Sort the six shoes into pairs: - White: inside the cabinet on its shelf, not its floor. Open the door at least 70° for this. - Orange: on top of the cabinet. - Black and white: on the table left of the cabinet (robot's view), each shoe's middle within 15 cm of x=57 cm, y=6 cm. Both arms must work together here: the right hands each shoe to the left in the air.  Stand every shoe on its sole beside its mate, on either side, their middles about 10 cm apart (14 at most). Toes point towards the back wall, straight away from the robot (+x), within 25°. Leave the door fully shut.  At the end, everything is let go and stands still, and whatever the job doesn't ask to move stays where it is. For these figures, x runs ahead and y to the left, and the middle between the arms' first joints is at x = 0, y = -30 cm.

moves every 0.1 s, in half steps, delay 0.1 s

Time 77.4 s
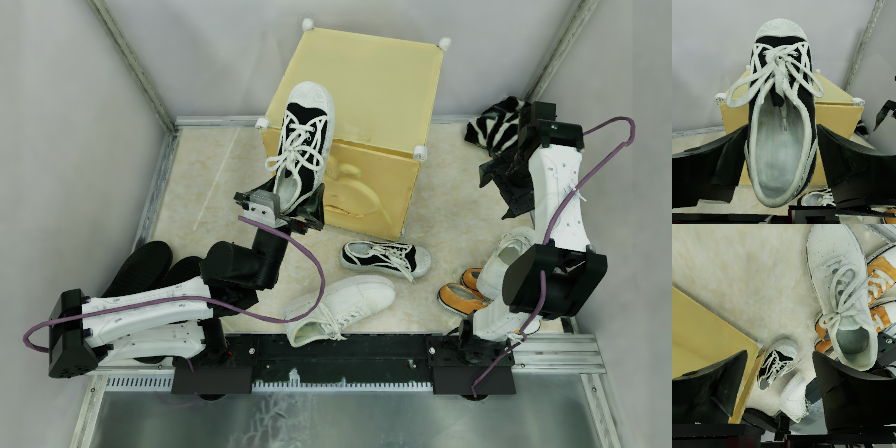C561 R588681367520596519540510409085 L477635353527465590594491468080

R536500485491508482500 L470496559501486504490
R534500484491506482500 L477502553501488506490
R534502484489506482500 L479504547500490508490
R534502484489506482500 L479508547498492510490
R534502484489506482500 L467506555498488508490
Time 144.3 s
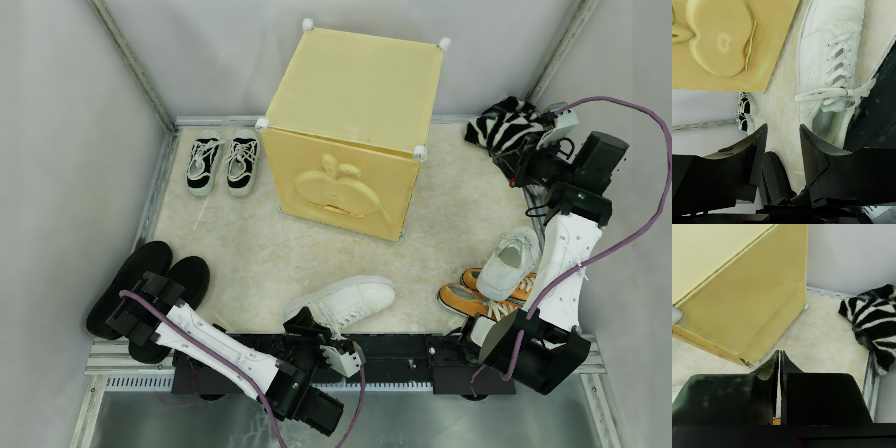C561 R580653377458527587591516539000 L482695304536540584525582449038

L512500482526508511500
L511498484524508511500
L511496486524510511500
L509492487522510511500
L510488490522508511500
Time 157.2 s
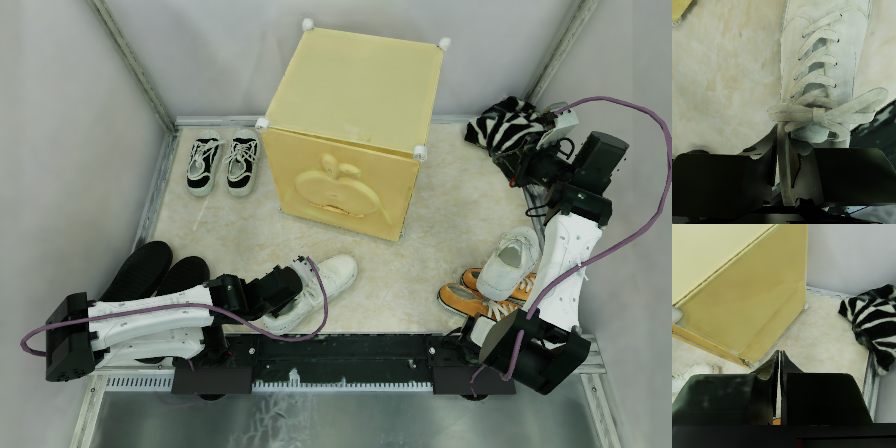C561 R580653377458527587591516539000 L462719327529578555565526429009

L504496503
L504496501
L504496501
L506496501
L507478504
L511460506
L539438508502506492492
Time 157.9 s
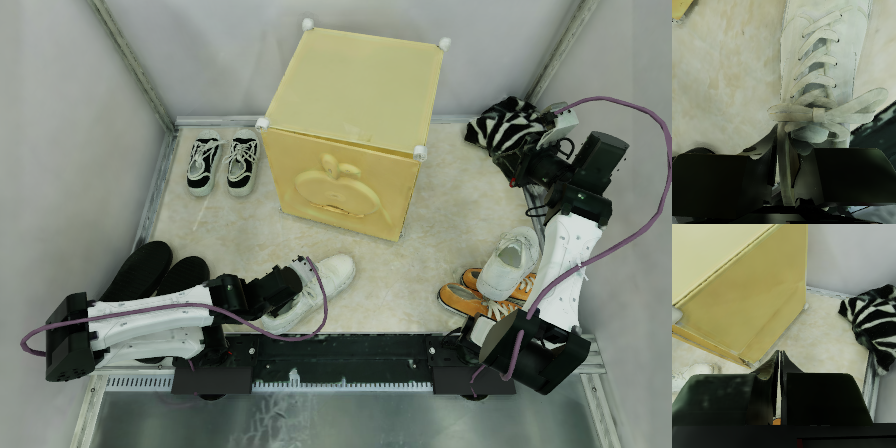C561 R580653377458527587591516539000 L461718327527579555565528429009

L574422508503514484492
L602428510504518480492
L615442506502522478492
L618456501502524480492
L624464500500522480492
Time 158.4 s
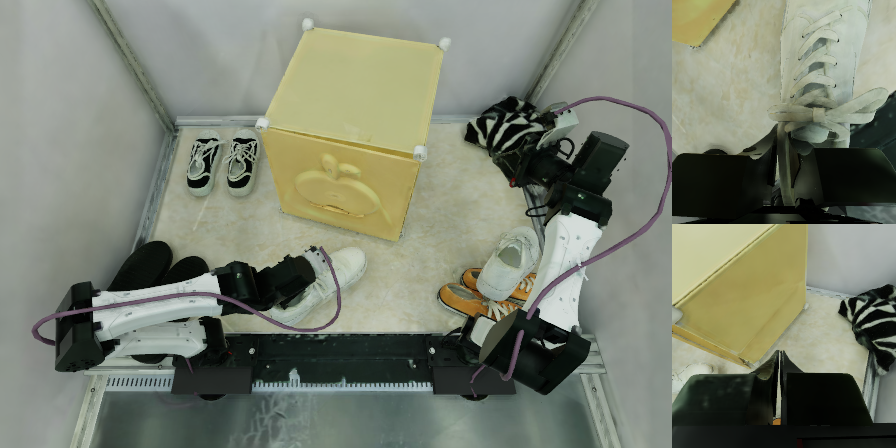C561 R580653377458527587591516539000 L471708329529579554561529426009

L635462500498522477492
L635462500499520473492
L636464504500514471492
L635468506501508474492
L625470506501504476492
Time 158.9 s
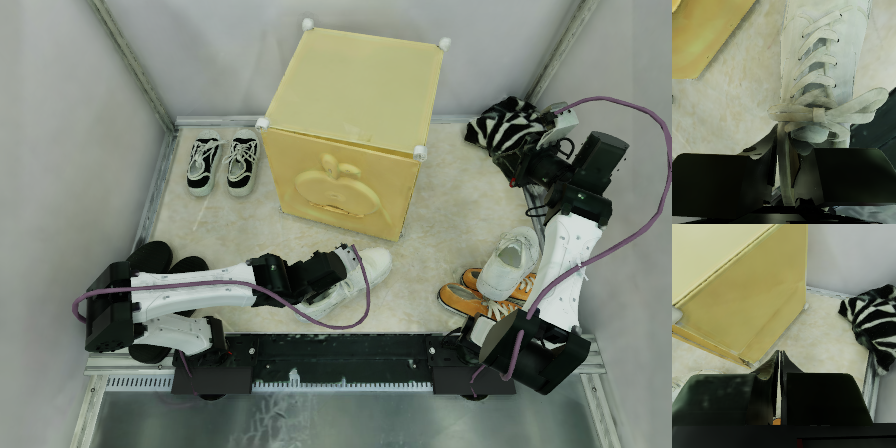C561 R580653377458527587591516539000 L489707331531579552556529422009

L629474507501500476492
L626474511500496478492
L612476510500494478492
L614478510500494480492
L609480507500494482492
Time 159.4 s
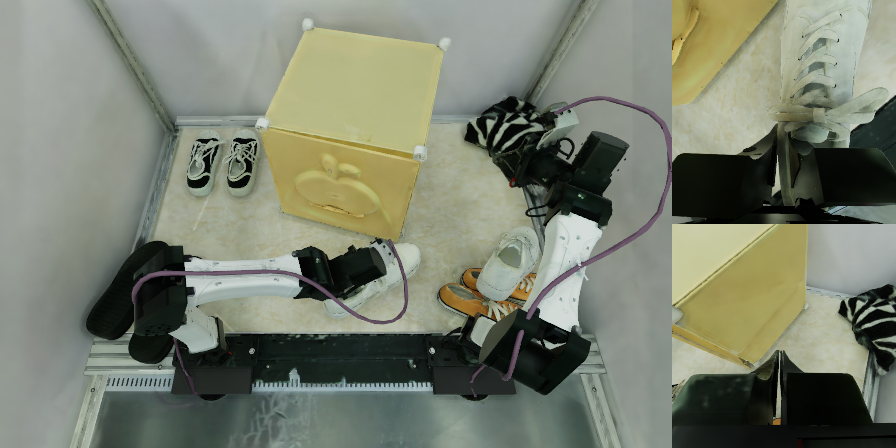C561 R580653377458527587591516539000 L504707334531579553558529424009

L603478506499494484492
L606482511499490484492
L601484516499486484492
L586486517501486486492
L584492529501480486492
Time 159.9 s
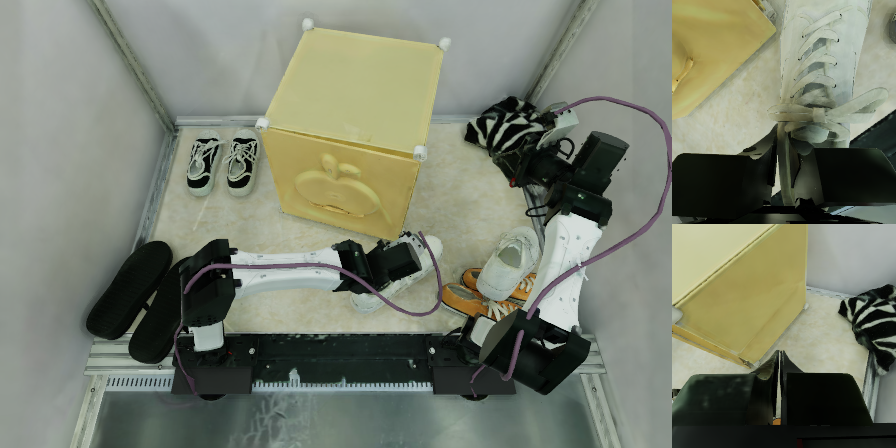C561 R580653377458527587591516539000 L521707338528579555563528427009

L576496539500476488492
L568494540500476488492
L566506546501474486492
L560514548500470490492
L554520545500474488492
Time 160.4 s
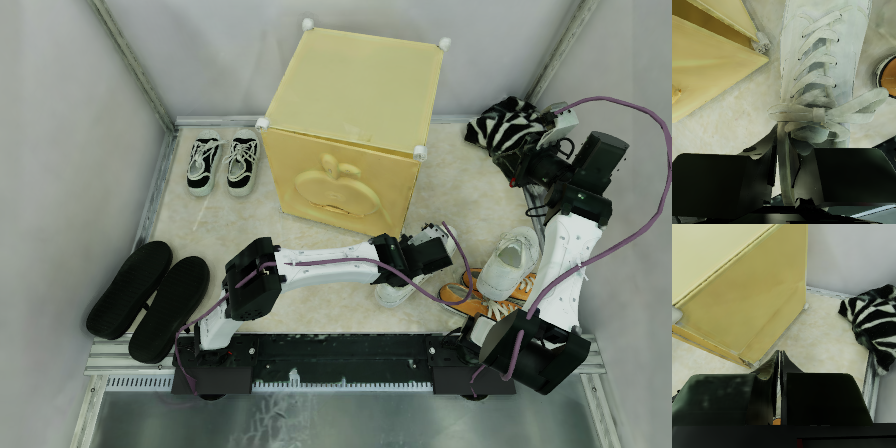C561 R580653377458527587591516539000 L533711343521579558571528435009

L549526540501478486492
L524532521500486488492
L516528511500492490492
L518520510503496486492
L517526509503496486492
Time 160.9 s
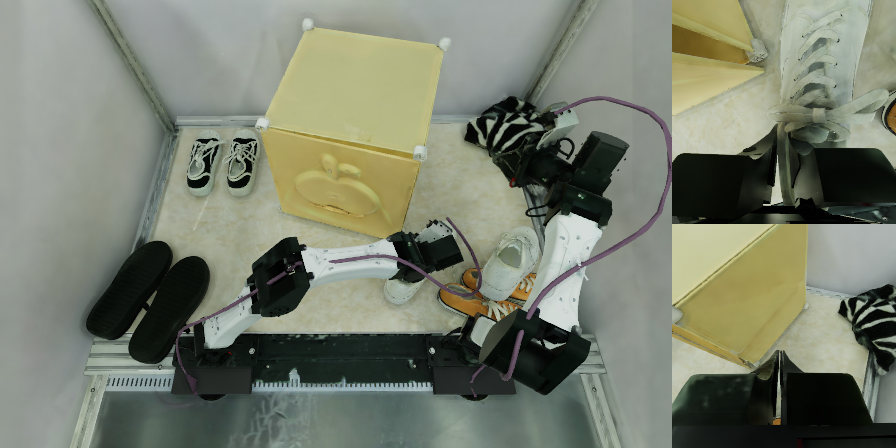C561 R580653377458527587591516539000 L537718347516579559575528441009

L515528509502496488492
L511530504500498490492
L509526504498498491492
L507526504497498493492
L504516501497498493521
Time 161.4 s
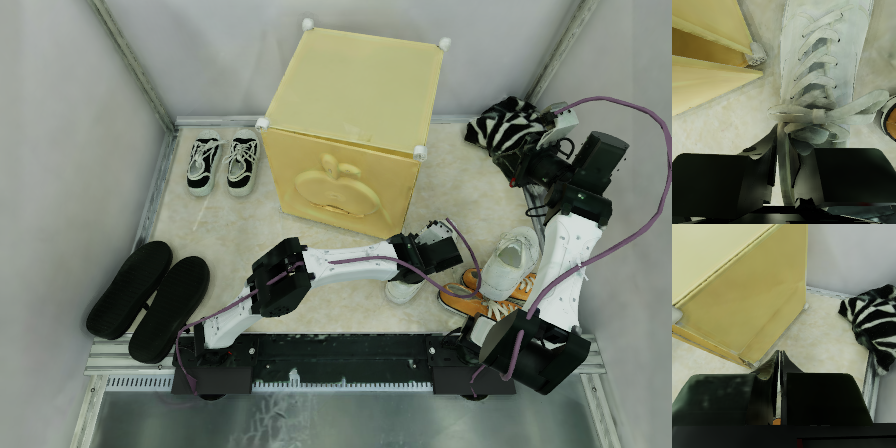C561 R580653377458527587591516539000 L537719347517578560576528442009

L503508496497500495521
L500492490496500497525
L492476478494502501508
L489448471494502501509
L490418469494502499505
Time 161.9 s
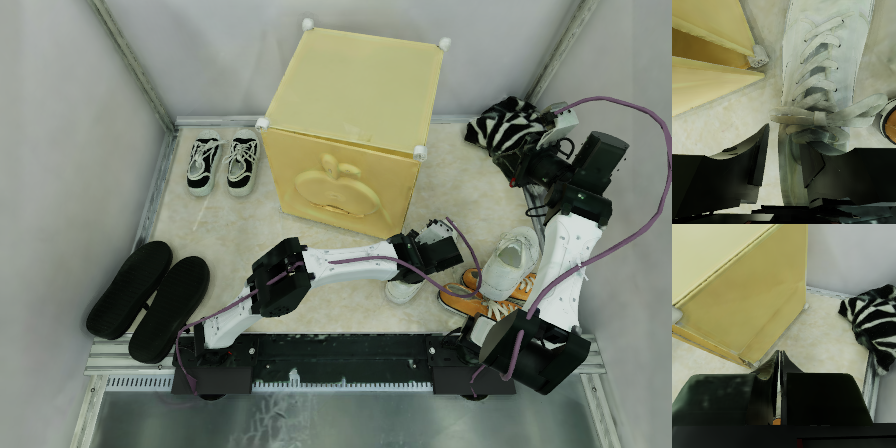C561 R580653377458527587591516539000 L537718347516577561577529443035

L494404468494502497506
L495400464495504495500
L494426466493506495500
L495454473493506496500
L494476476492506498500
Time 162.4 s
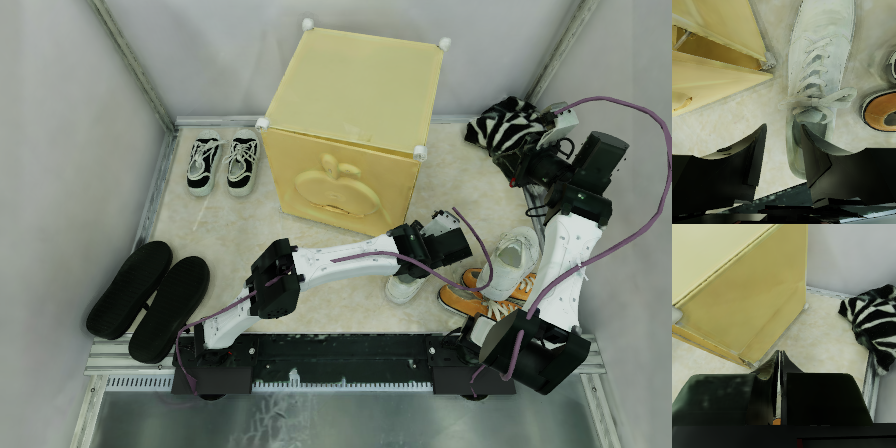C561 R580653377458527587591516539000 L538705346518576562578528444040

L498484479492504498500
L498486479493504496500
L500488480493504496500
L500490480493506496500
L500492480493506496500
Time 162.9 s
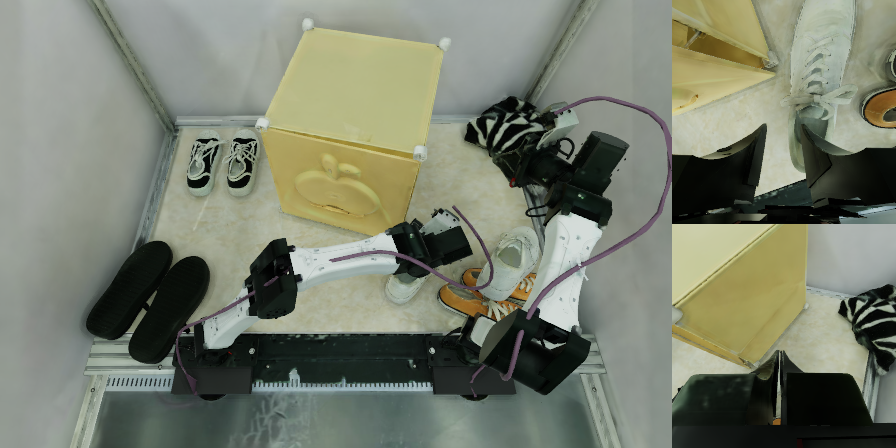C561 R580653377458527587591516539000 L537704346517577562578528444040

L500492480493506496500
L500492480493504496500
L499496484492504498500
L498504489494502501500
L497510495
L496510499
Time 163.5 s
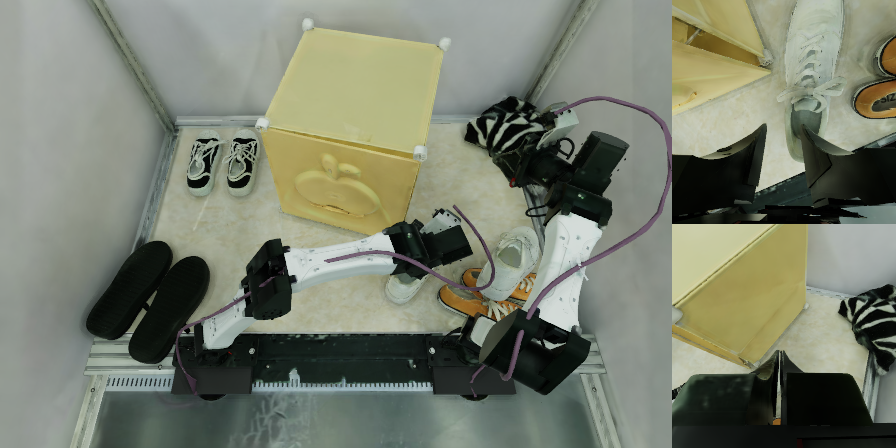C561 R580653377458527587591516539000 L538702343520578559577524441040

L498508502
L498508502
L499506504
L499506504
L501504504
L501504504
L499504504
L499504504
L501504504
L502504502
L501504504
L499504504
R477508491505498497500 L478484508503500496460
R455514481510496492500 L457464510501500494460
